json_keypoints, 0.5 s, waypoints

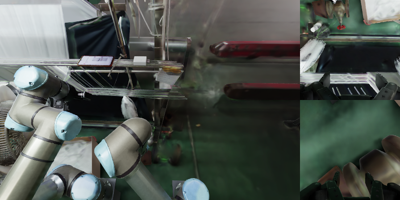R 235 162 188, 14 -9 -99, 55 84 0, 53. L 367 315 799, 48 2 -88, 1 100 3, 88. Camera -83 -64 1341, 63 4 -77, 3 -100 -2
{"right": {"points": [217.7, 173.3, 306.2, 214.9, 132.1, 187.8, 254.7, 192.7, 188.0]}, "left": {"points": [309.8, 313.2, 903.9, 367.9, 369.0, 800.0, 366.8, 261.5, 797.3]}}

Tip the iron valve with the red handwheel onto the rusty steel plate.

{"right": {"points": [250.5, 295.0, 293.2, 281.6, 260.4, 177.7, 280.2, 327.3, 176.6]}}
